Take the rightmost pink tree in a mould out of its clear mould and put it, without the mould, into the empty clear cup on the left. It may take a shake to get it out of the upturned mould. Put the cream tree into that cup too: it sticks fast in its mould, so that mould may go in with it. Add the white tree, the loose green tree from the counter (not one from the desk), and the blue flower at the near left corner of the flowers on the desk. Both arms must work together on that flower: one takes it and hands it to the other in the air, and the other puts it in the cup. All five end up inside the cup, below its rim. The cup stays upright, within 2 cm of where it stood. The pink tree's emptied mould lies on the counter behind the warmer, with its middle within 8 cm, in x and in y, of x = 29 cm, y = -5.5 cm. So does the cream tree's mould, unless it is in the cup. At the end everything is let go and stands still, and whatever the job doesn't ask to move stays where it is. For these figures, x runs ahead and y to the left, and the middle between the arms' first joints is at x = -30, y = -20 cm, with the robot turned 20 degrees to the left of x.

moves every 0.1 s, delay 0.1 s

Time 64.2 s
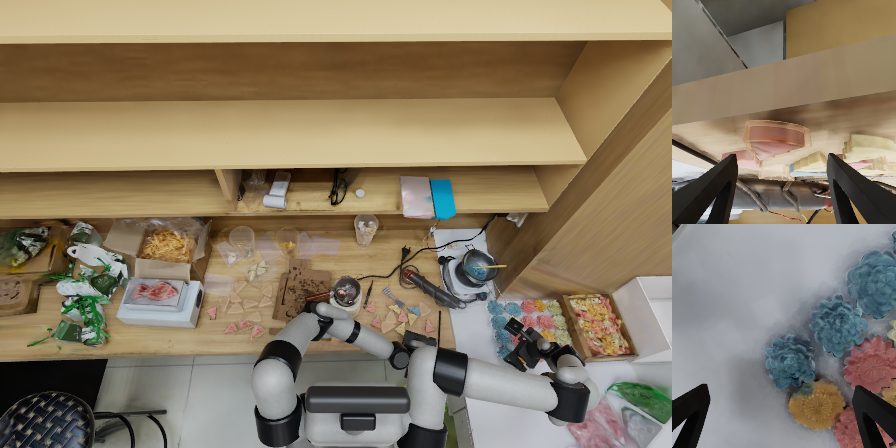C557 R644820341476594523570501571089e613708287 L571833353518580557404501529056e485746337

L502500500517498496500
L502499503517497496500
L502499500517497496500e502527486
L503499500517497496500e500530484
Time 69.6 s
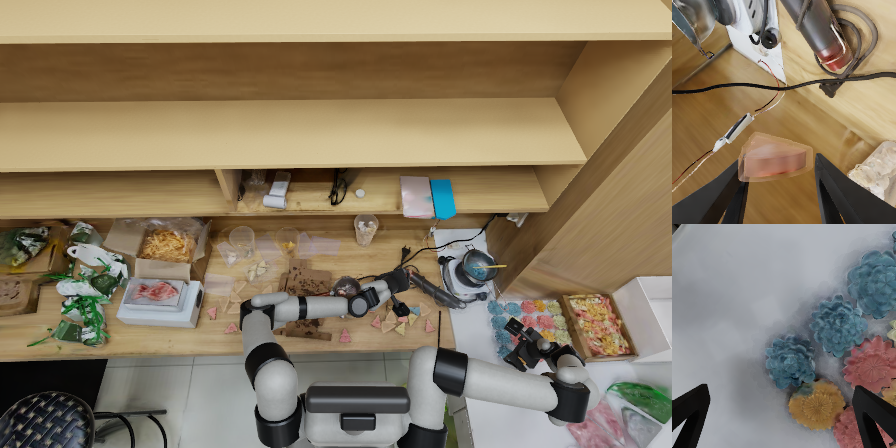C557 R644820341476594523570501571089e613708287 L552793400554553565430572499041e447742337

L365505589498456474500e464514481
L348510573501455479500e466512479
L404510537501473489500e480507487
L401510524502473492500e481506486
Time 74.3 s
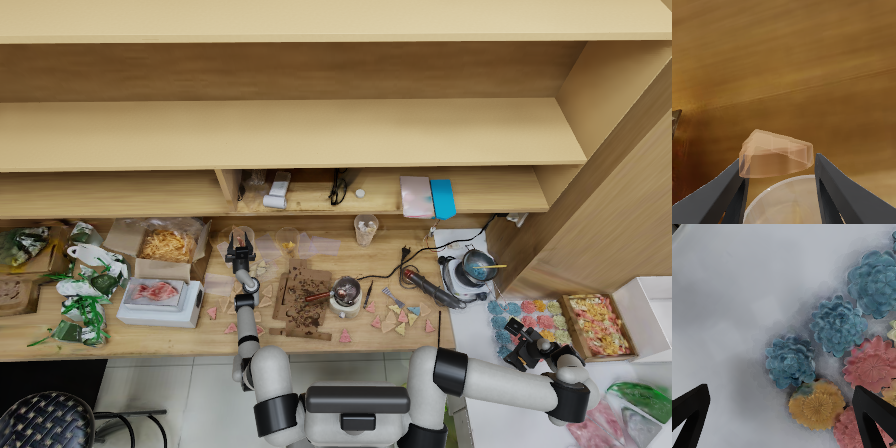C557 R644820341476594523570501571089e613708287 L412794434485474595596519520041e444783313

L503490504513504485500
L505490504508503491500
L506491504504502497500
L503492502
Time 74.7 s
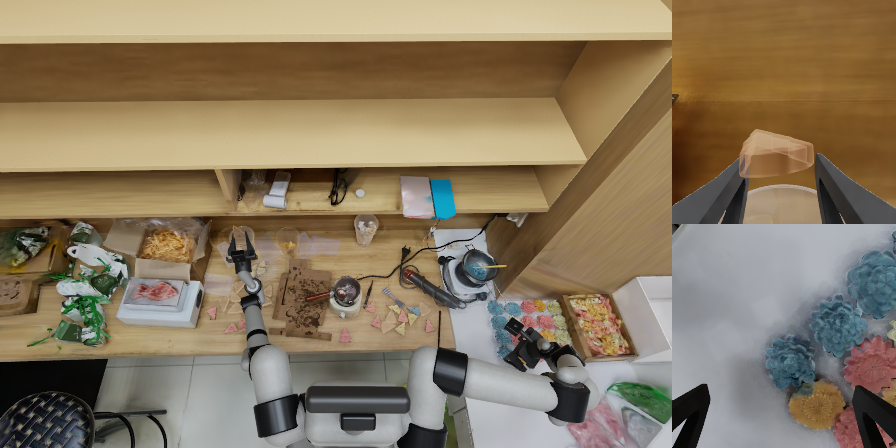C557 R644820341476594523570501571089e613708287 L413794435484465592598501518041e448780319

L502496501
L502495501
L502495501
L502495501
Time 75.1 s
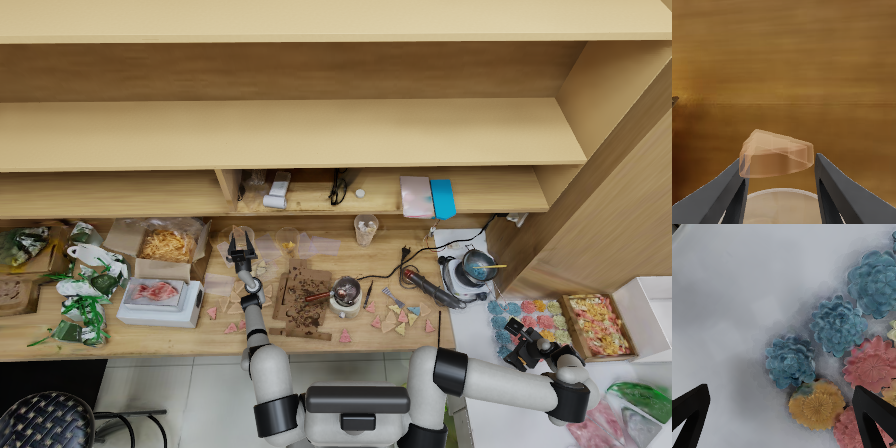C557 R644820341476594523570501571089e613708287 L413794435484465592598501518041e448780319

L502496501
L501497501
L501498501
hold
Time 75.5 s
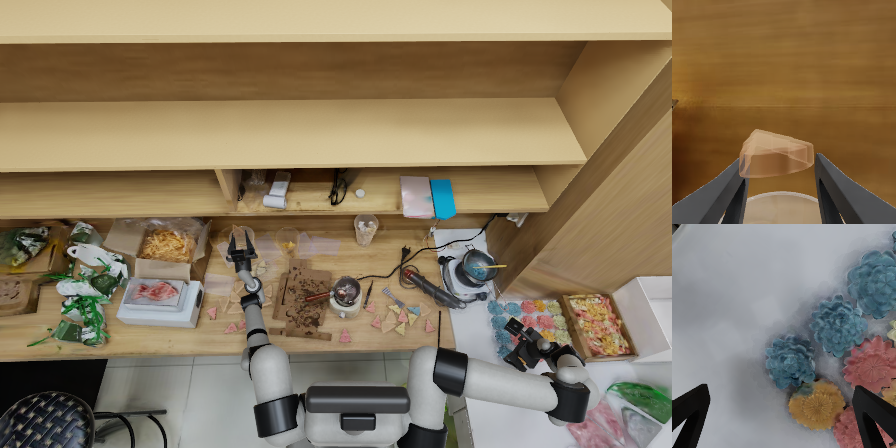C557 R644820341476594523570501571089e613708287 L413793435484464592598500518041e448780319

hold
L500502500
L499502499
hold
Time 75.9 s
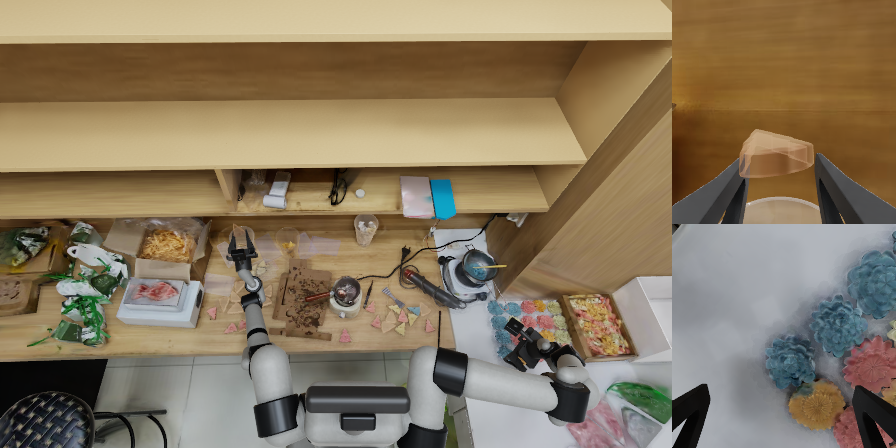C557 R644820341476594523570501571089e613708287 L413792435484463592598500517041e448780319

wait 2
L501494496497500499500
L503489492493500498500
L502486485491499498500
L500490483488499497500
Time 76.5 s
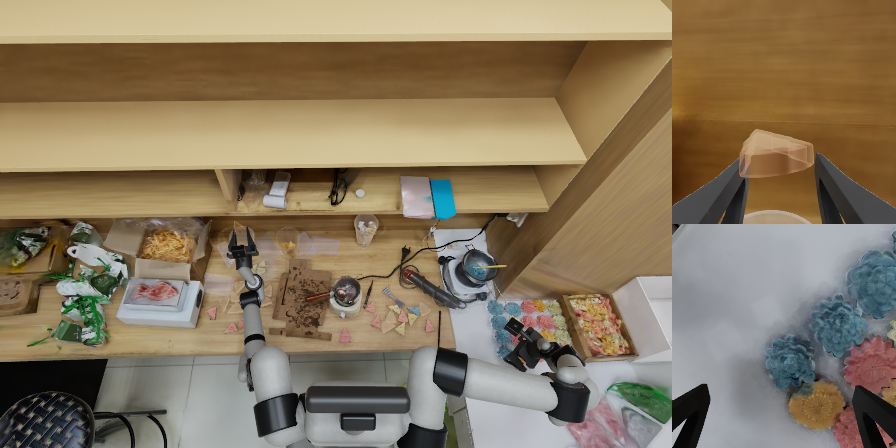C557 R644820341476594523570501571089e613708287 L415787434484468593599499517041e446785311

L501496489492500498500
L501500495
L499505499
L500504499
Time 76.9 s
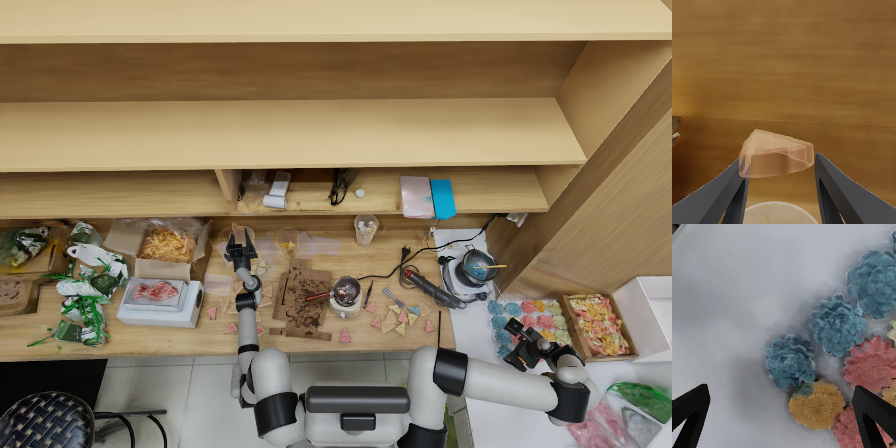C557 R644820341476594523570501571089e613708287 L415784431483476596599499517041e442788302

L500503500
L500503500
hold
hold
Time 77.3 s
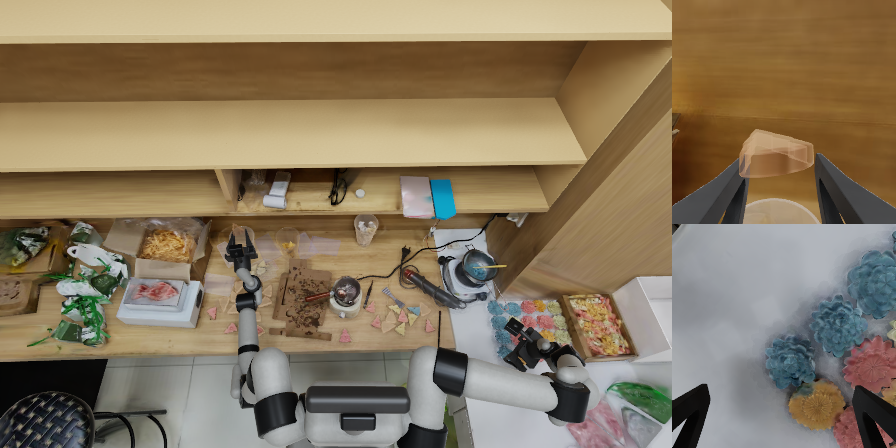C557 R644820341476594523570501571089e613708287 L415784431483476596599498517041e442788302

hold
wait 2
L509501505499503501500e500499503
L534503518495510502500e500496510
L569506534490521504500e500490519
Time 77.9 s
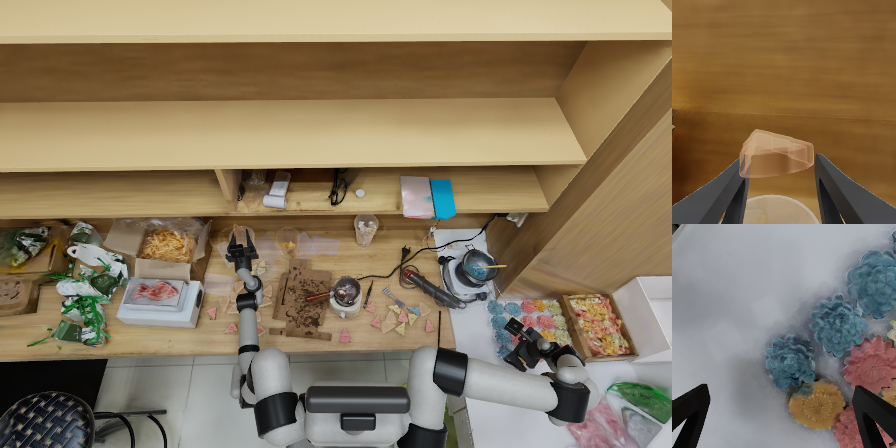C557 R644820341476594523570501571089e613708287 L418786432486479597599499514040e442788303

L601503542487531507500e500484529
L620504536484538510500e500479534
L630510521481541513500e501475536
L628517501479541515500e502472536
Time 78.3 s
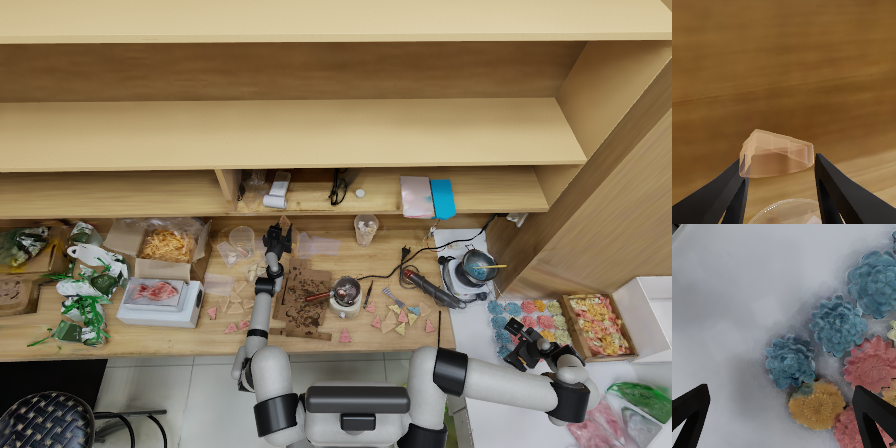C557 R644820341476594523570501571089e613708287 L461793445532504595595506468040e442782312

L614523482478540518500e502470534
L591526469478536519500e503469530
L564526463480530519500e503470526
L541523463483523518500e502474521
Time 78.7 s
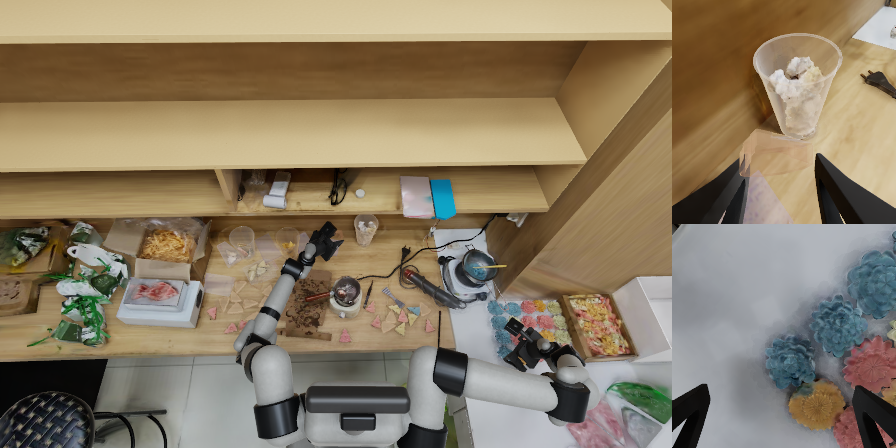C557 R645820341476594523570501571089e613708287 L506806435570544557561506421040e443771324

L522518471487516515500e502479515
L509509484493510510500e502486510
L501501496498504504500e501493505
L500497501
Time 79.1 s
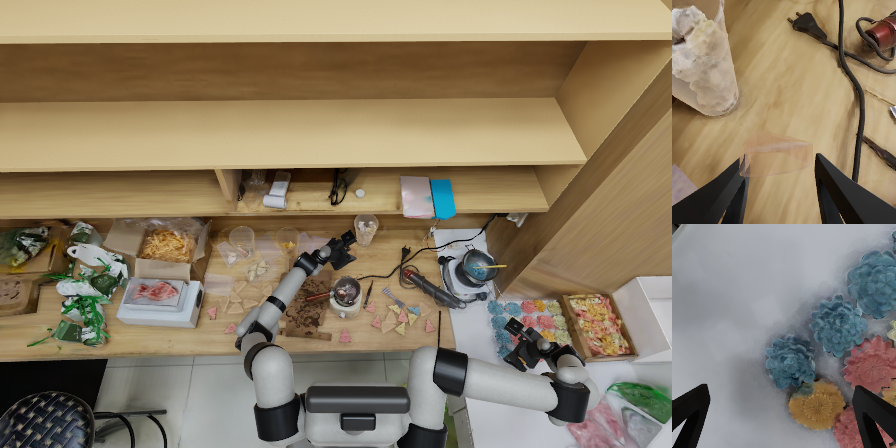C557 R645820341476594523570501571089e613708287 L515814425570563534543500410040e444764330

hold
hold
L499498502
L499499501
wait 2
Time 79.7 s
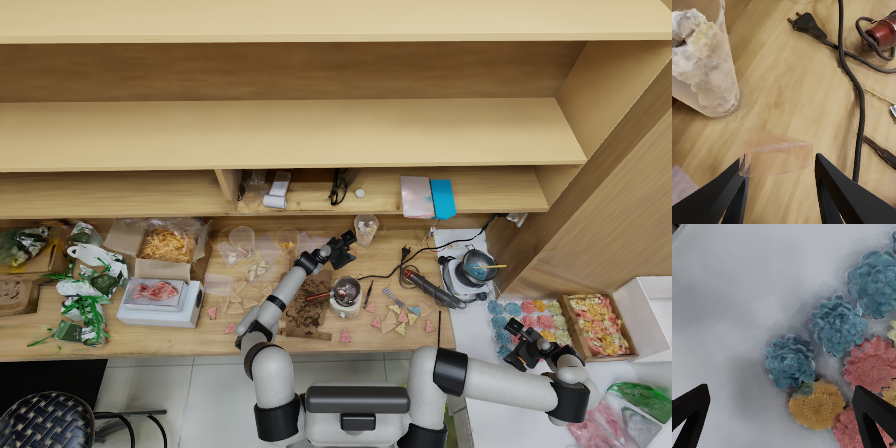C557 R645820341476594523570501571089e613708287 L515813425570564533543501410040e444763330

hold
L502513507
L504527513
L505520509
L509512505
L508513508
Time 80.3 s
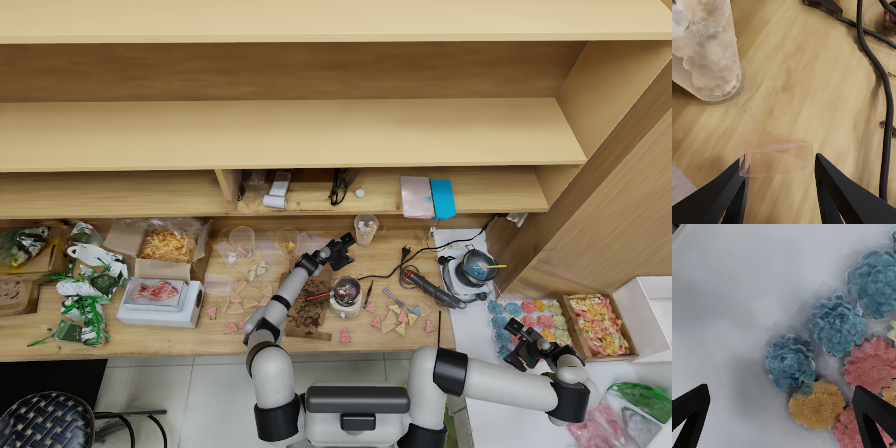C557 R645820341476594523570501571089e613708287 L515822428569565533543500410040e450764332

L505519505
L505517501
L506512501
L504511500
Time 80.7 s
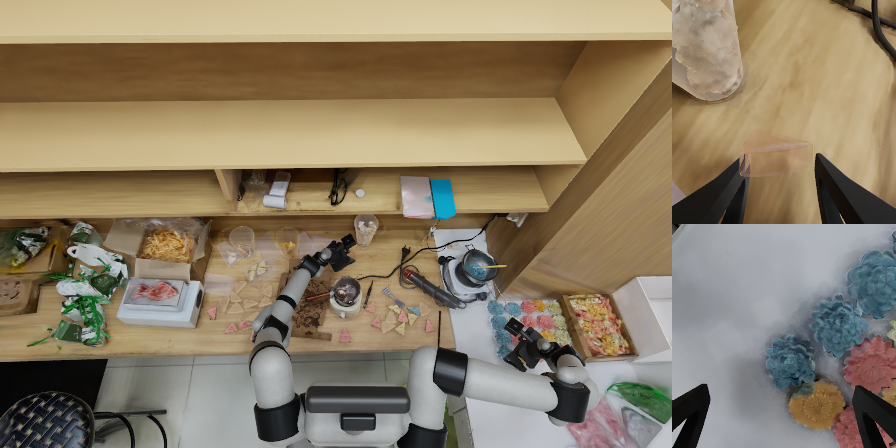C557 R645820341476594523570501571089e613708287 L515829430569565533543501410040e455764334

L503506499500500499516
L503501499500500499516
L503498500501500499510
L503498500
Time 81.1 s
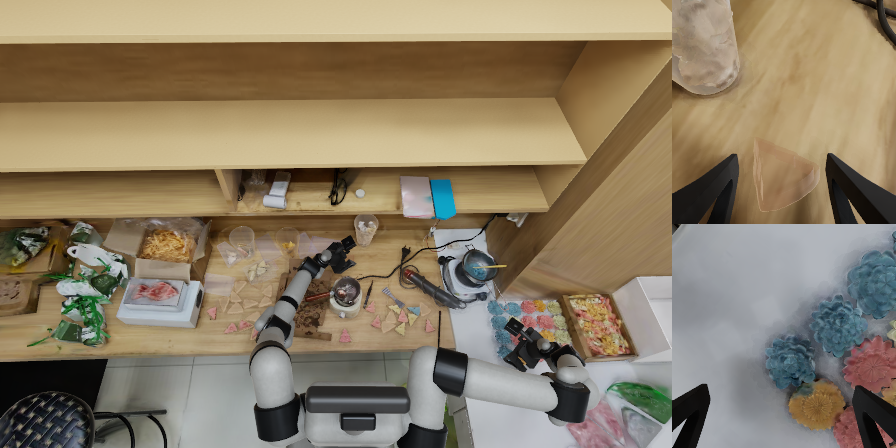C557 R645820341476594523570501571089e613708287 L515831430569565533543501410055e456764334

L501488499
L499480498
L494469498
L490463499
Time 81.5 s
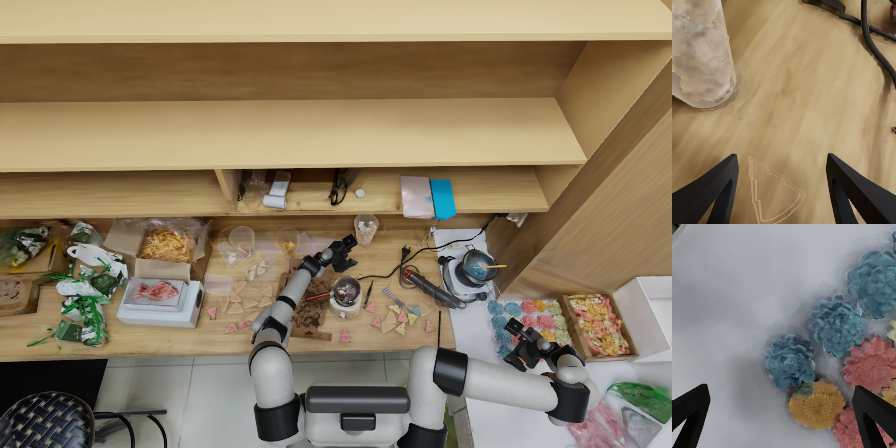C557 R645820341476594523570501571089e613708287 L516825428570564532542500409055e453764333

L490453500501500501495
L491450501501500501495
L495469501
L497490501
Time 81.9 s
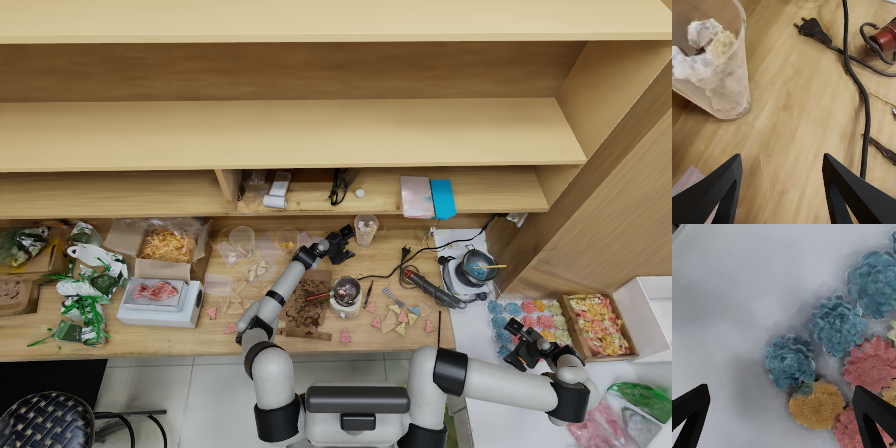C557 R645820341476594523570501571089e613708287 L514808428570564533542501409050e444761332

L499503498
L500504498
L500503498
L500502498
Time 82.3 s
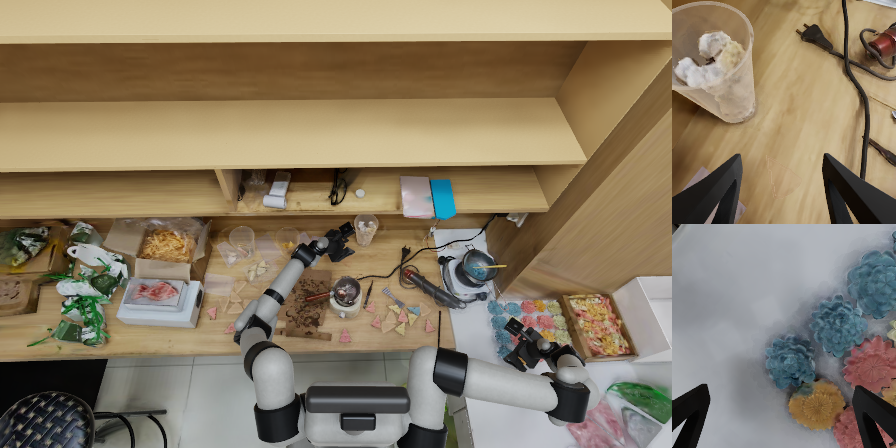C557 R645820341476594523570501571089e613708287 L513807428569564533542501409050e443759332

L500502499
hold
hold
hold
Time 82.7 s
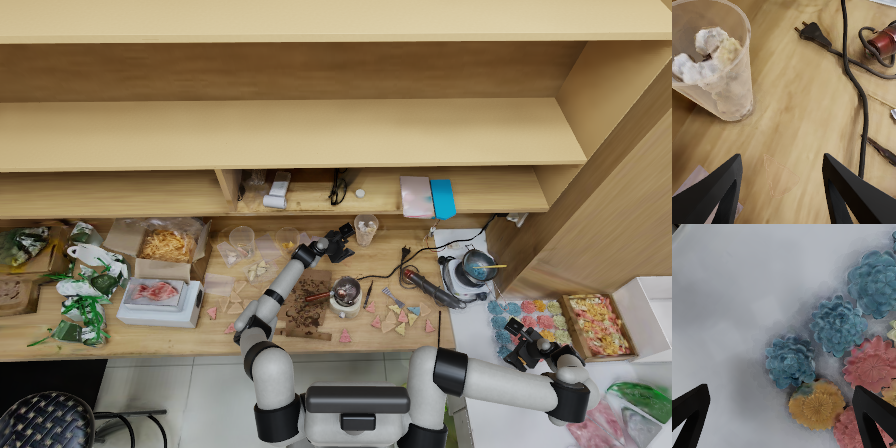C557 R645820341476594523570501571089e613709287 L513807428569564533542501409050e443760332

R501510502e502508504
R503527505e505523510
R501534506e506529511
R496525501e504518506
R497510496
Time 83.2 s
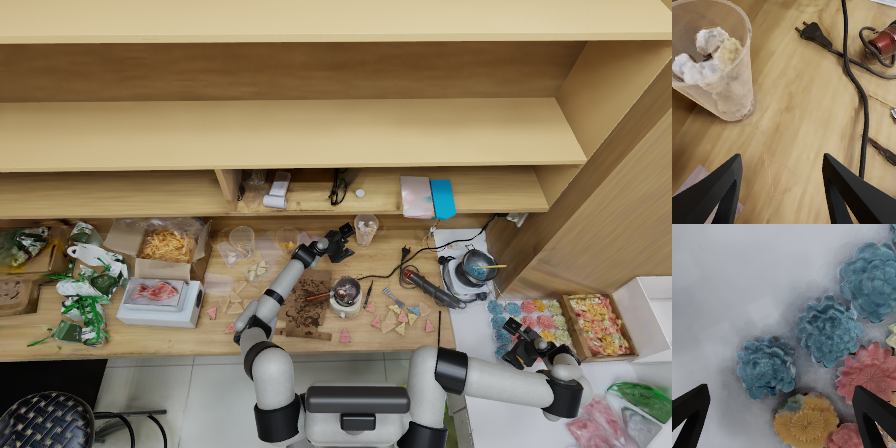C557 R646828343476594523571501571089e614715290 L513807428569564533542501409050e443760332

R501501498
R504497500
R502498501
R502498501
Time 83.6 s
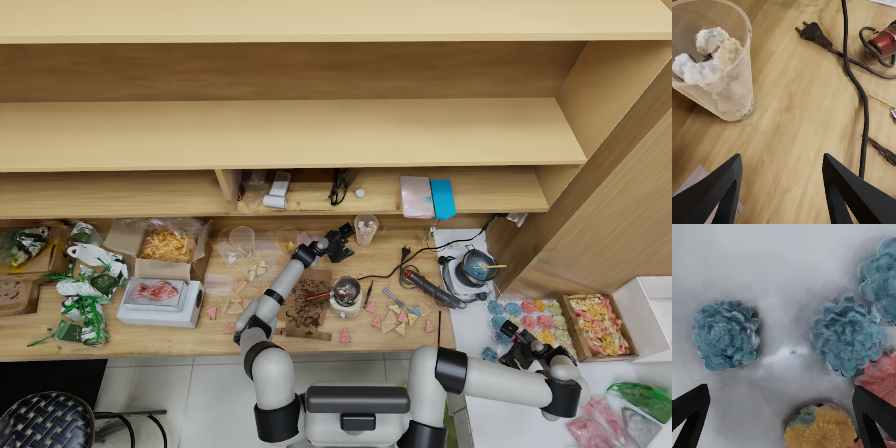C557 R645830342475594522571502571089e614717290 L513807428569564533542501409050e443760332

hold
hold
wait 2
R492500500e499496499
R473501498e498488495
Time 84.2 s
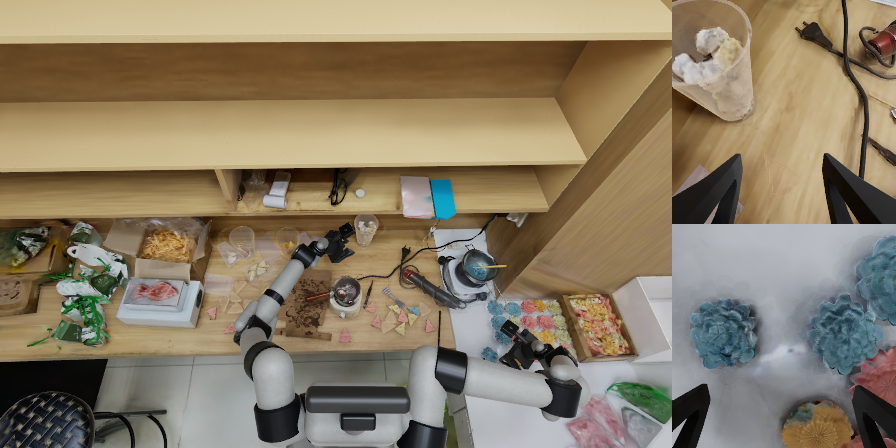C557 R645829343476594523571501571089e614716290 L513807428569564533542501409050e443760332

R457500494e496481492
R463500492e496484492
R487498496e497492496
R503497500
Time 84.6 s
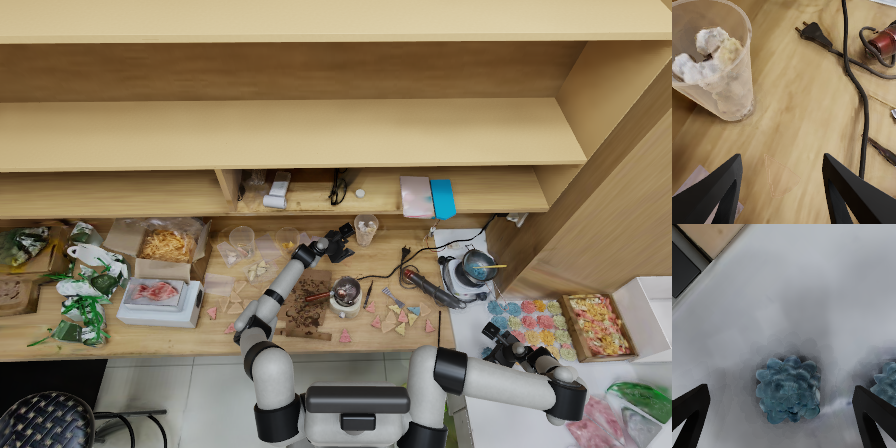C557 R629830341474594523570502572089e613712288 L513807428569564533542501409050e443760332

R505498501
R502500499
R501501499
hold
hold
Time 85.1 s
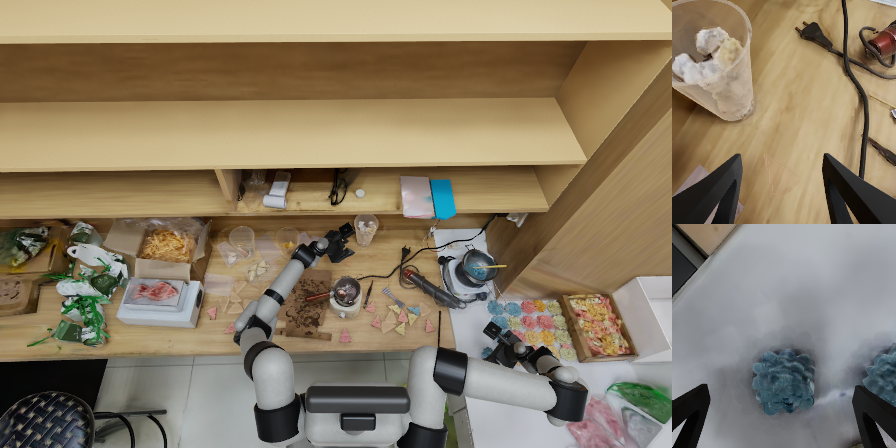C557 R631829341475594523570501571089e613711287 L513807428569564533542501409050e443760332

hold
hold
R501502499500500500495
R501503499500500500495
R500507500500500500490
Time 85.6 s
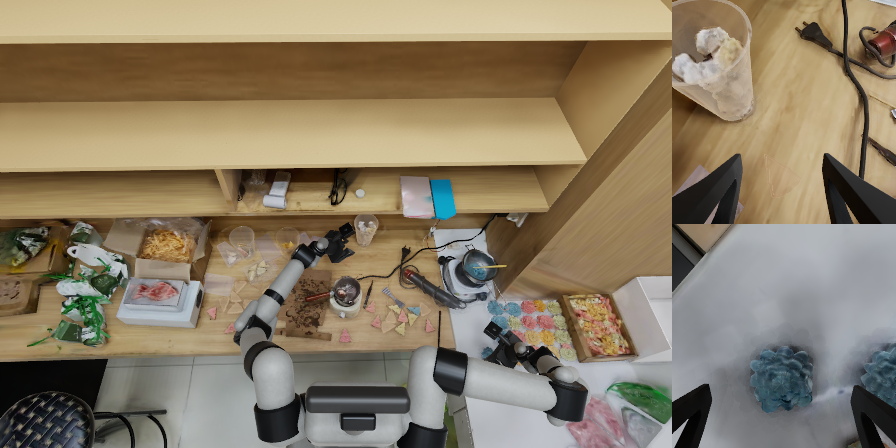C557 R632829341476594523570500571086e613711287 L513807428569564533542501409050e443760332

R499510500500500500490
R497513499499500500490
R498513499500500501490
R499512500500500501490
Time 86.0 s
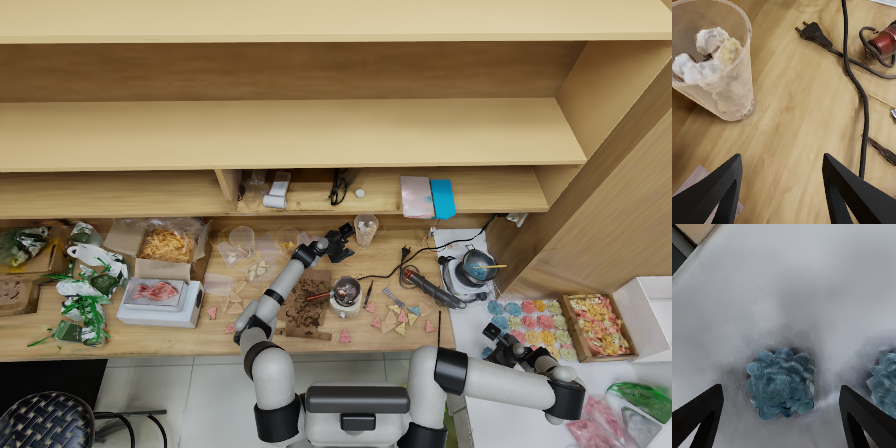C557 R632832341476594523571500571070e613713288 L513807428569564533542501409050e443760332

R499511499500500500495
R497509500
R498507500
R499505499
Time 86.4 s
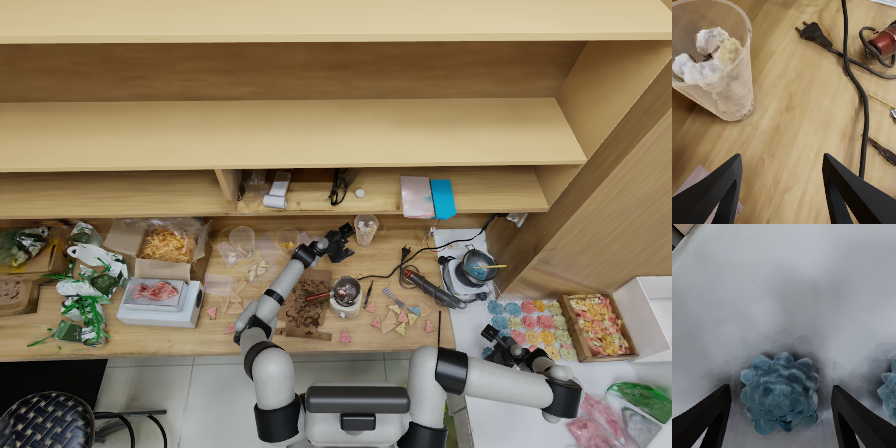C557 R632836341477595523571500571062e614716289 L513807428569564533542501409050e443760332

R499503500
R499502501500500501495
R499502501500500501495
R498501500500500501490
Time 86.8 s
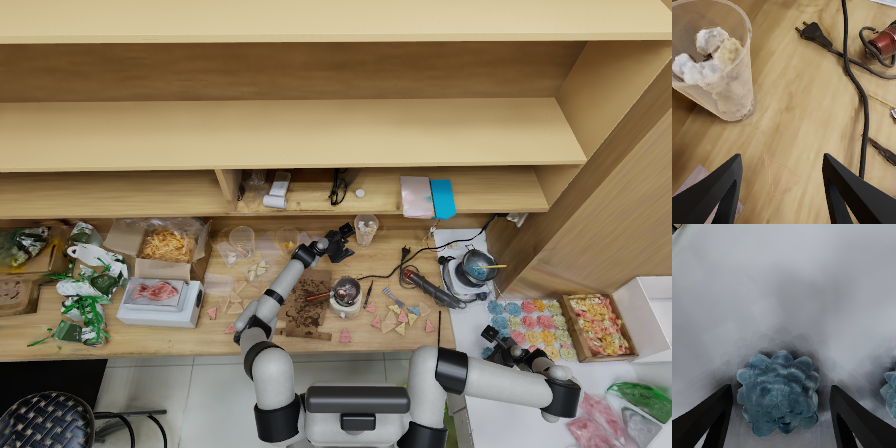C557 R632837341477595523571500571059e614717290 L513807428569564533542501409050e443760332

R497501499500500501490
R497501499500500501490
R497501499500500501490
R498495498500500501490
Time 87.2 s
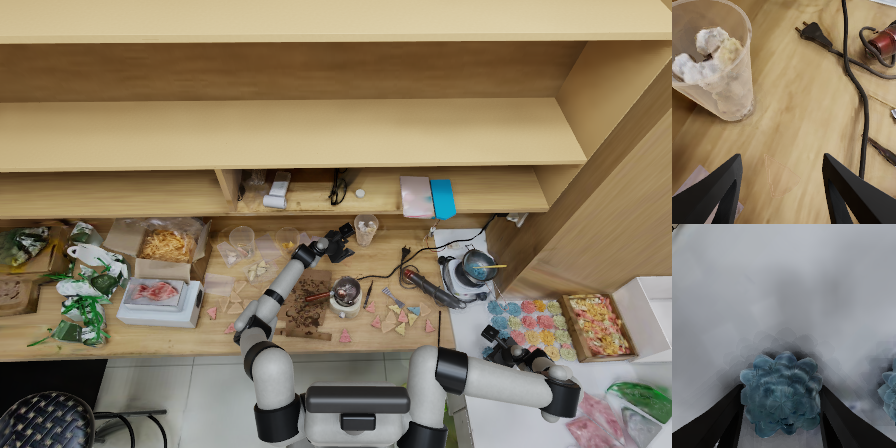C557 R632837341477595523571500571045e614717290 L513807428569564533542501409050e443760332

R499489499500500500490
R499485501500500500495
R502483501500500500495
R502482501500500500495
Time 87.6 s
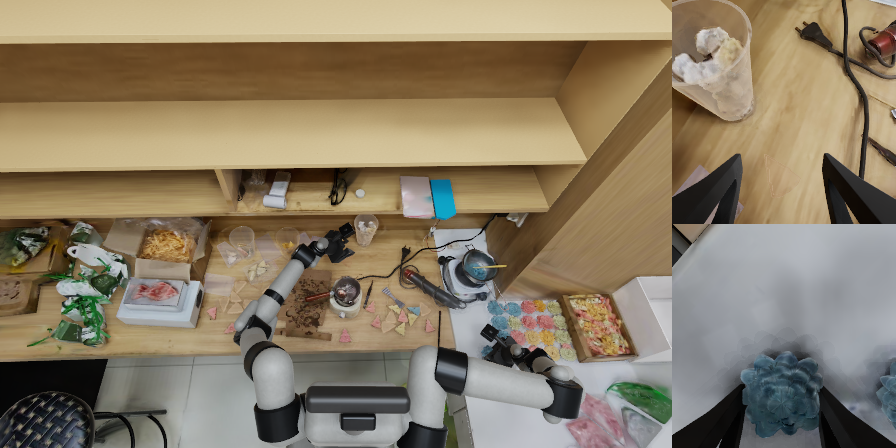C557 R631834341476594524570500571044e614714289 L513807428569564533542501409050e443760332

R500483499500500500505
R500483499
R501483499
R501484499
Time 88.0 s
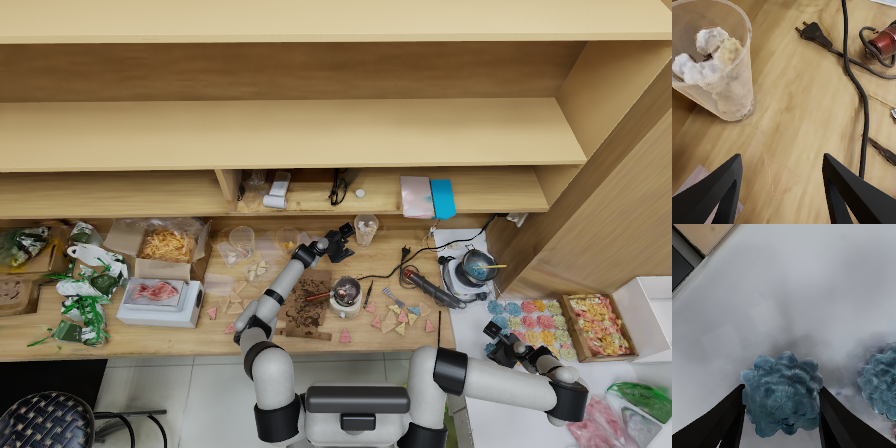C557 R631828341476594524570499572044e613710287 L513807428569564533542501409050e443760332

R501485499
R500484499
R500483499
R500483500
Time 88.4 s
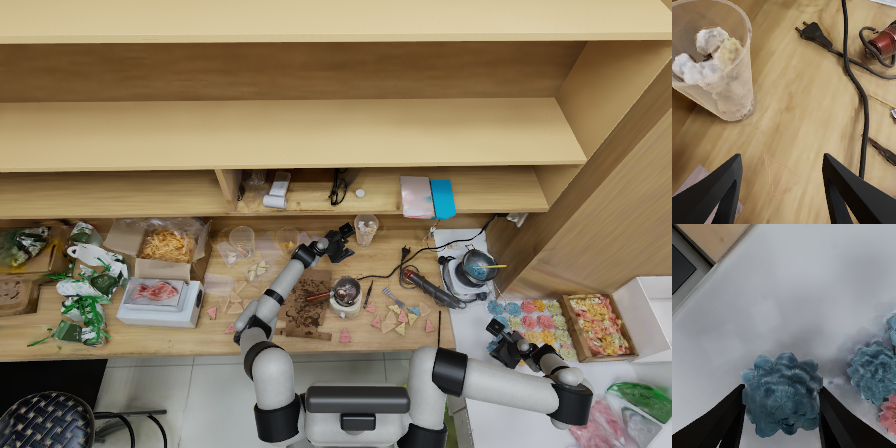C557 R631822341476594524570499571044e612705285 L513807428569564533542501409050e443760332

R501484499
R501483499
R500487499
R500493499
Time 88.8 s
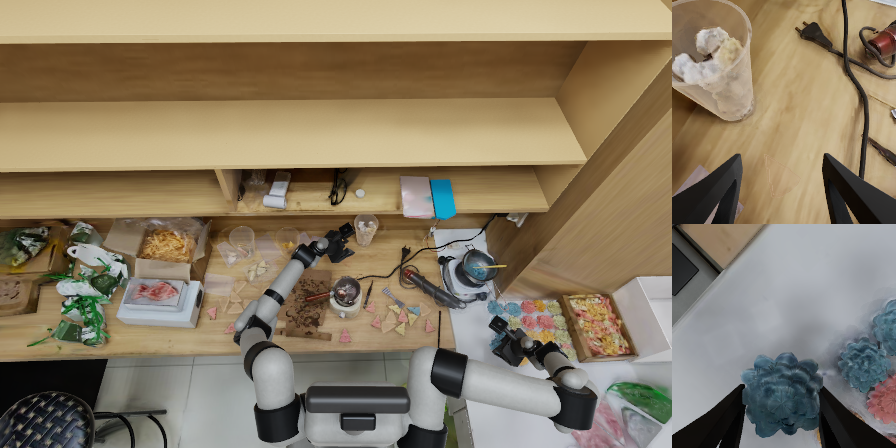C557 R632816342477594524570499571044e611701283 L513807428569564533542501409050e443760332

R499498498
R499499498
R499499499
hold
hold
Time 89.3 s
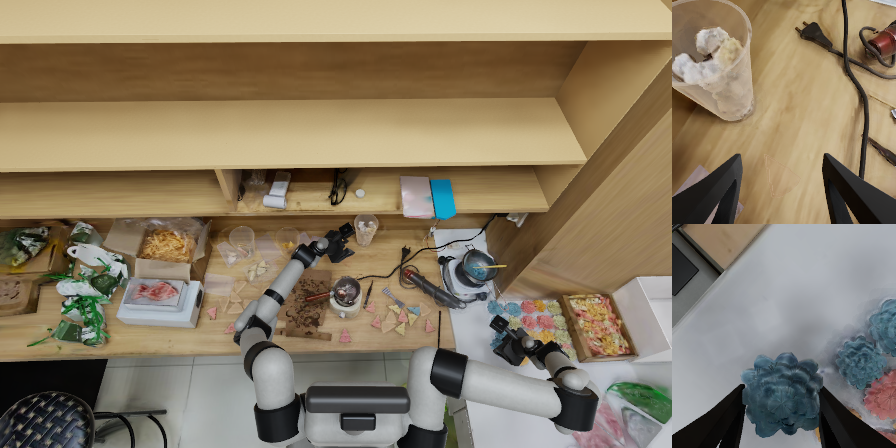C557 R632815342477594524570499571044e611701282 L513807428569564533542501409050e443760332

hold
hold
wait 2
R490500507501498503500e501502501
R462498527506491509500e502509505
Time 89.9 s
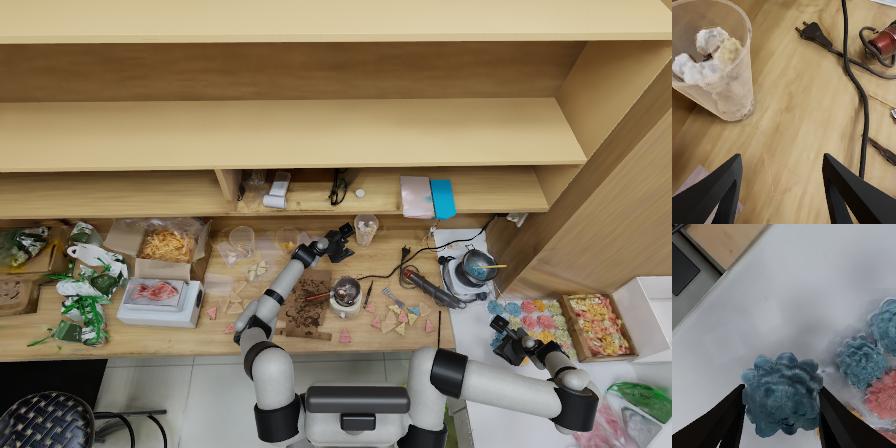C557 R631815341476594524570500571044e611701283 L513807428569564533542501409050e443760332

R425492553512480517500e504517511
R387481571517469524500e503524521
R367465570519461526500e499524530
R363450559520457523500e493518538
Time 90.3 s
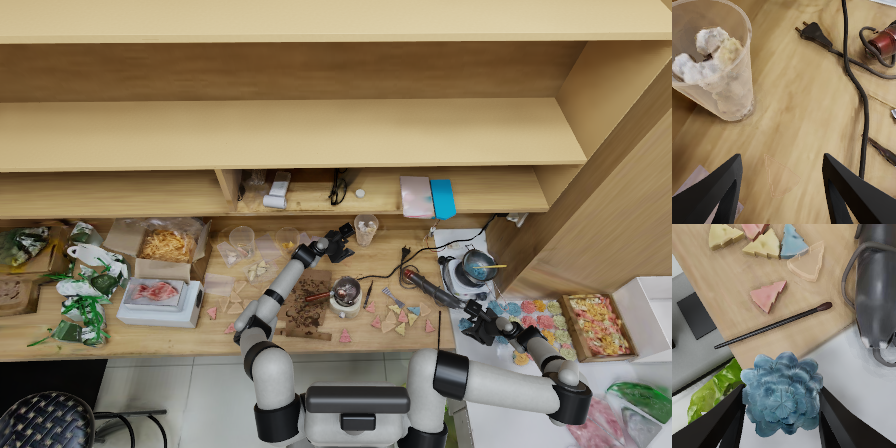C557 R599810360446580525546503589044e611706288 L513807428569564533542501409050e443760332

R371441543520455518500e488511542
R388442524518457513500e485504541
R416456507514465508500e484499533
R451476498508478504500e489498521
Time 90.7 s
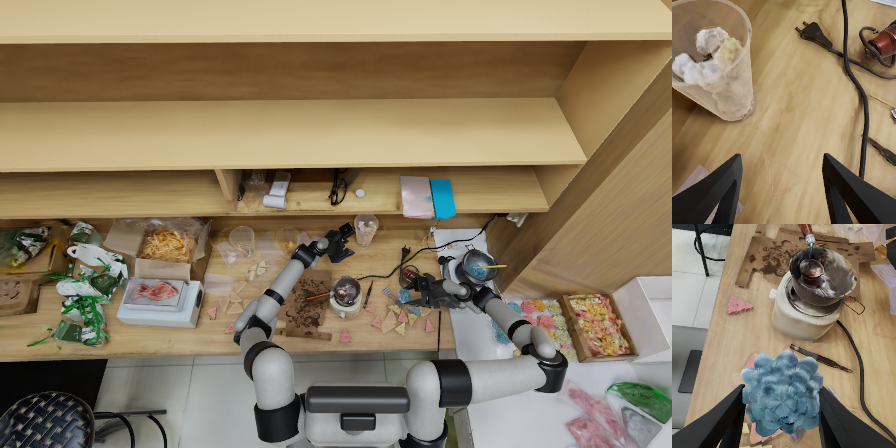C557 R550789374419559501489485598044e608711302 L513807428569564533542501409050e443760332

R483492499504492501500e495499509
hold
R502502501
R501499502
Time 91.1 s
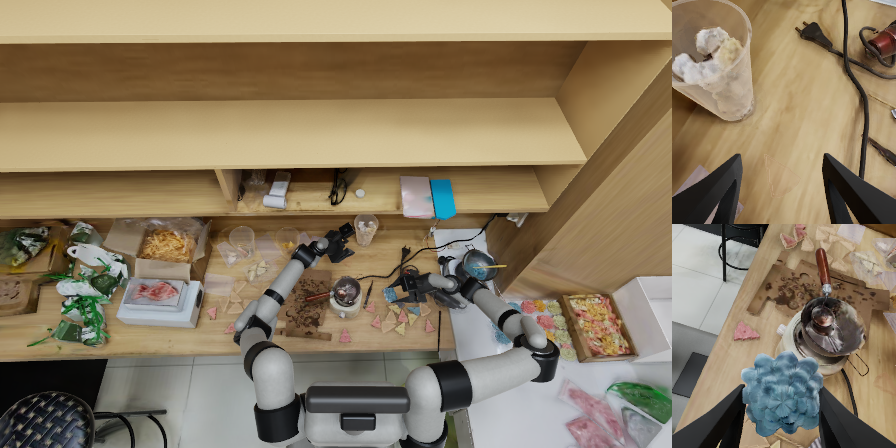C557 R542785372419558492477481595044e605710306 L513807428569564533542501409050e443760332

R501499502
hold
hold
L501497500502501501500e499499500
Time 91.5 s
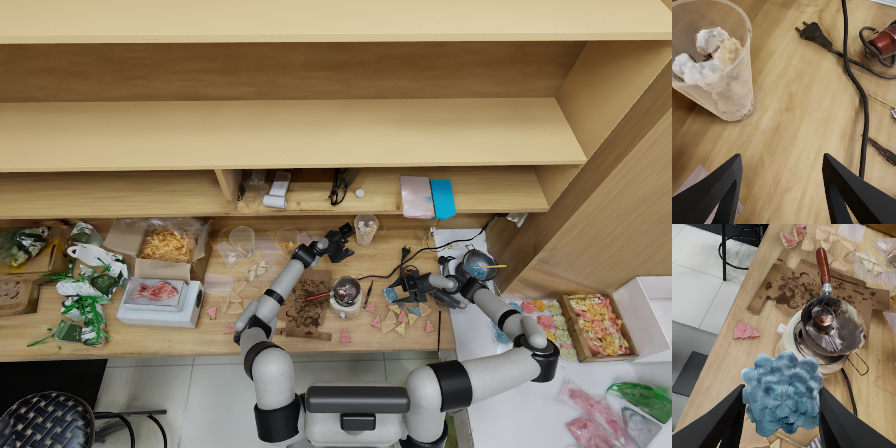C557 R542786372419558492477480595044e605710306 L513807428569564533542501409050e443759332

L504489502508503505500e497493502
L509478504516507511500e494485504
L514461507524512515500e492475507
L519449506530516518500e490467508
L522446498534518520500e488461507
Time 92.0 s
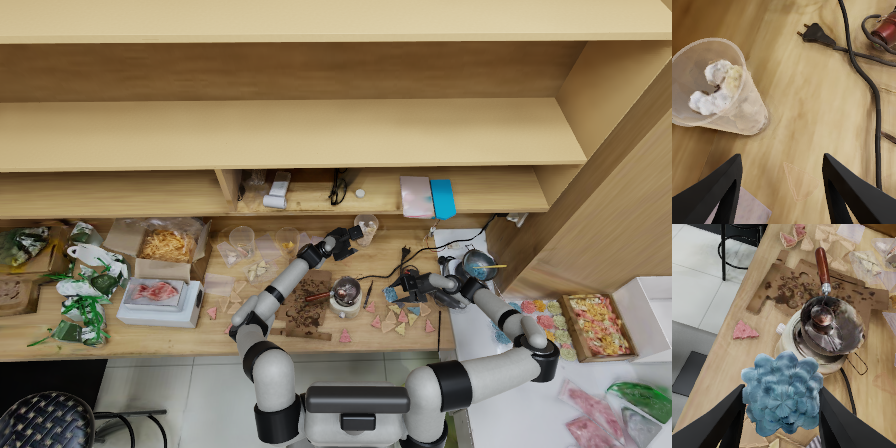C557 R542785372419558492477480595044e605710306 L517799428563567540529528408050e441753333

L525447487536521520500e486456504
L527450475536525519500e486453501
L525455464535527518500e486450497
L522464452533528516500e486449493
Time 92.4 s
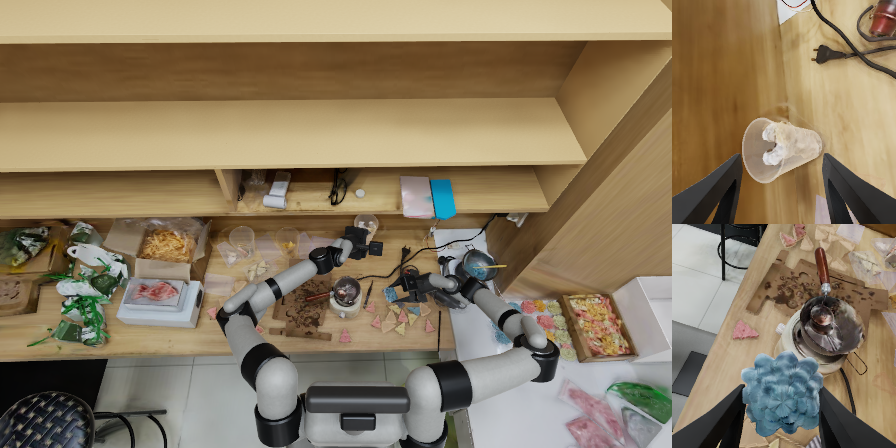C557 R542785372419558492477480595044e605710306 L529781420560561553487572432050e436736335

L517474442529529514500e487451489
L510483437524528512500e488453485
L503489436519526510500e489456483
L497494437514524508500e491460481
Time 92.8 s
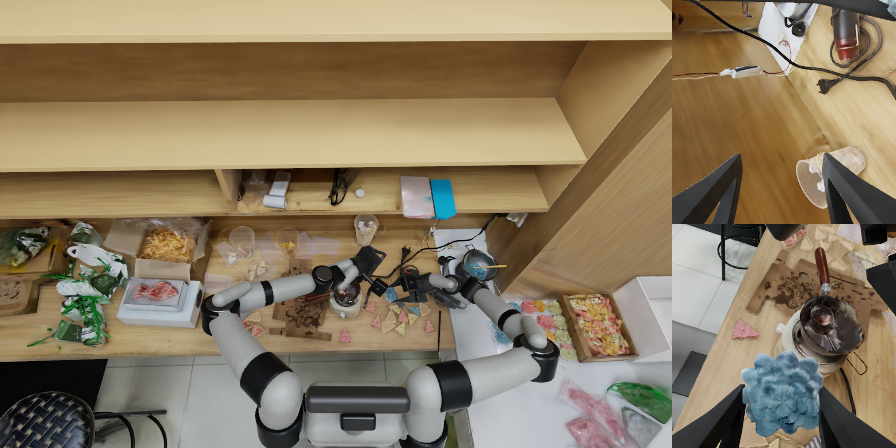C557 R542785372419558492477480595044e605710306 L536774395570554547453584474050e431718330

L493497442511521506500e492466481
L492499451508517505500e494473483
L493498463505512503500e496480487
L496497477502508502500e497488491
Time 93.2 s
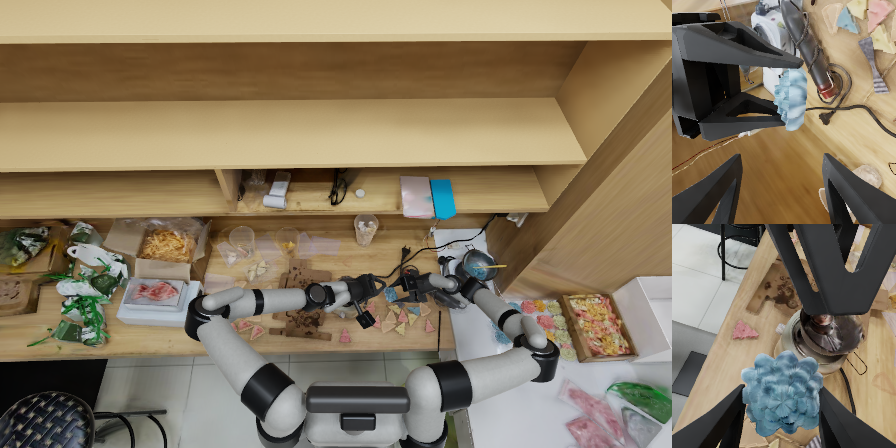C557 R542785372419558492477480595044e605710306 L533775373576554535442581500050e428706324

L499498491501503501500e499495496
L500499497
L501499497
L501499497
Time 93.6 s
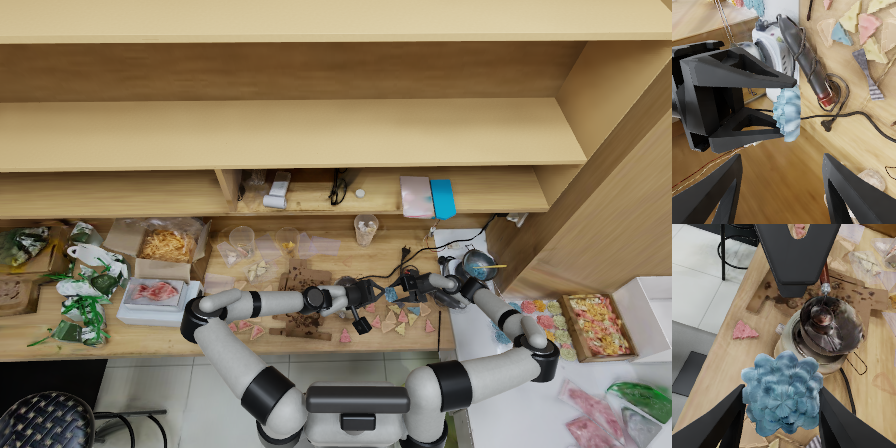C557 R542785372419558492477480595044e605710306 L532774369577555532441581503050e428703322

L501499497
L501499498
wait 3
L509509503
L516516506
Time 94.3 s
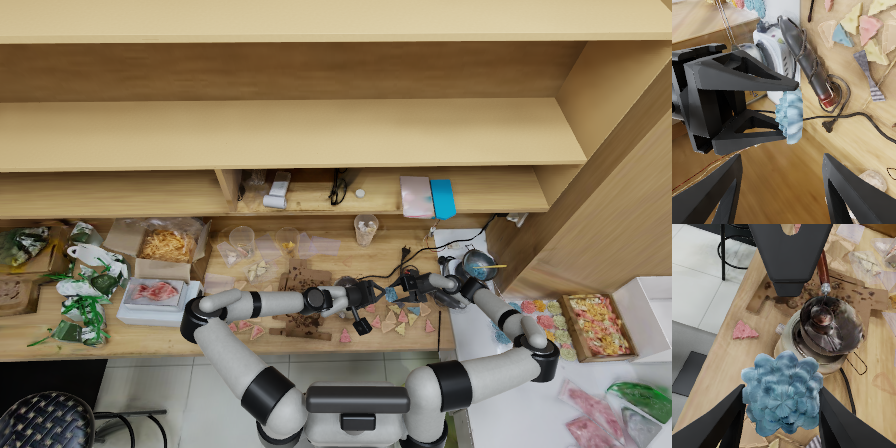C557 R542785372419558492477480595044e605710306 L533774369577555532441581504050e428704323

L517517503
L515513503
L513510506
L512510506
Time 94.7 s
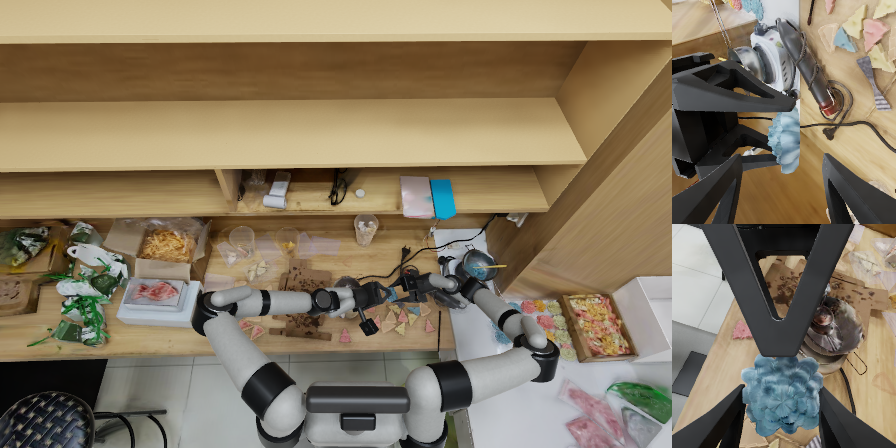C557 R542785372419558492477480595044e605710306 L538780370577555532441581504050e432708327

L509507504
L507505504
L507504505
L506505504
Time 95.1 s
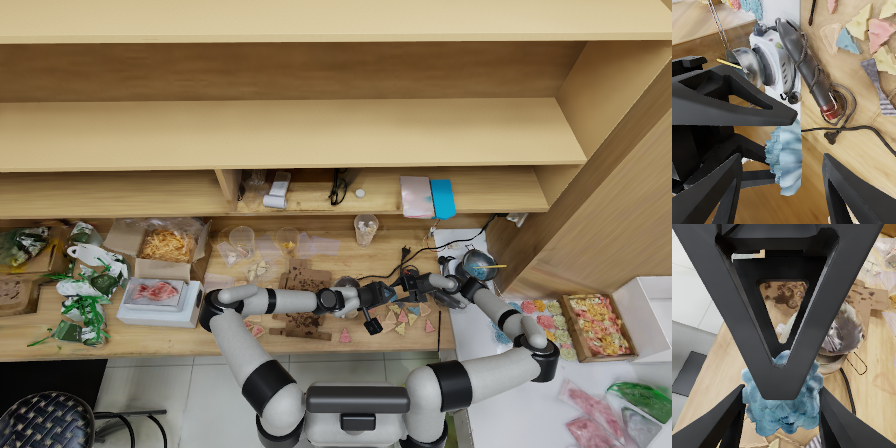C557 R542785372419558492477480595044e605710306 L542782372578555532441581504050e434711330

L506505503
L505505504
L505504504
L505504504
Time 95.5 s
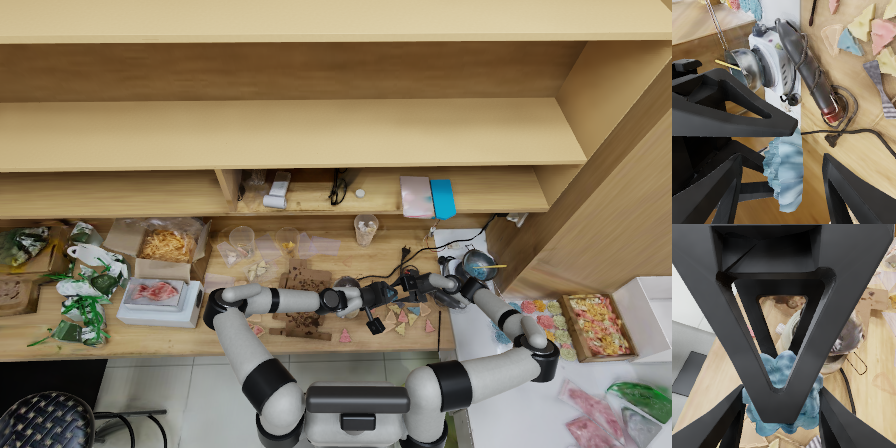C557 R542785372419558492477480595044e605710306 L543783372578555532441581504050e436713331

L504503503
L502502502500500500495
L501501502500500500495
L501501503500500500490
